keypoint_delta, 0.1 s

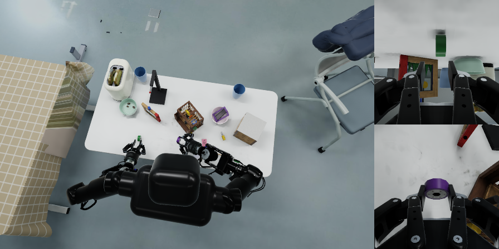R -55 1375 299, -63 65 44, 32 -30 90, 37. L -314 1379 291, 9 57 82, -99 1 11, 35. Camera 1444, -1 96 28, 100 1 0

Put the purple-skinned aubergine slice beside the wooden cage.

R472521502485474521507499505 L497500499492499500501500501
